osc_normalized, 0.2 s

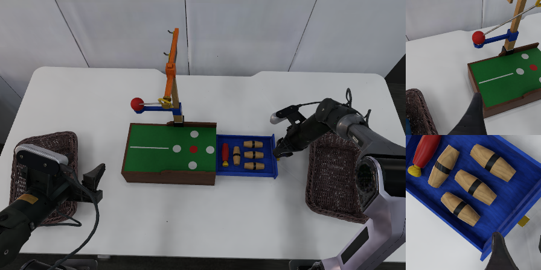R 350 -261 111, 2 30 -95, 53 -81 -25, 39. L 219 231 320, 80 -28 -53, -33 -95 0, 69. Camera -20 -15 884, 48 -1 -88, -1 -100 1

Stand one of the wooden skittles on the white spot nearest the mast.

[-0.015, 0.027, 0.010, 0.011, 0.122, -0.338, 0.29, 0.000, 0.000, 0.000, 0.000, 0.000, 0.000, -0.42]
